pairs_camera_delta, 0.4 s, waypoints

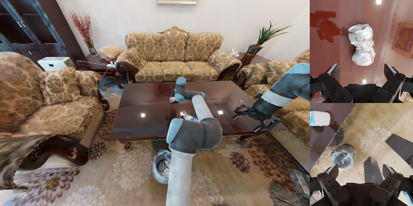R 476 113 478, -15 78 61, 68 53 -51, 85. L 254 -80 1003, 13 35 93, -17 -92 37, 85. Camera 1285, 1 -69 -72

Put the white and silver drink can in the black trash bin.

R: position x=-1 y=+0 z=+0 grip=-1 | L: position x=+5 y=-2 z=+11 rotation rx=+0.0 ry=-0.6 rz=-2.2 grip=+1
